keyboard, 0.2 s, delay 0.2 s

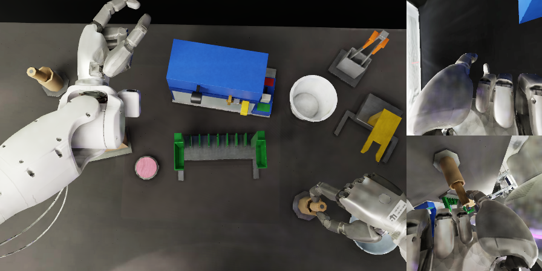R 218 763 -15, -56 83 -3, 20 11 -97, 16, tips -49 -75 197, -47 -98 196, -29 -70 100, -9 -76 95, 8 -85 85. L -113 626 320, 80 -11 59, -51 39 77, 29, tips -46 78 194, -44 115 194, -23 78 97, -4 79 91, 17 85 83. Camera 866, -1 99 16, 100 1 0

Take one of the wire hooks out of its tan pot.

R> r12 w1 x16 L> z2
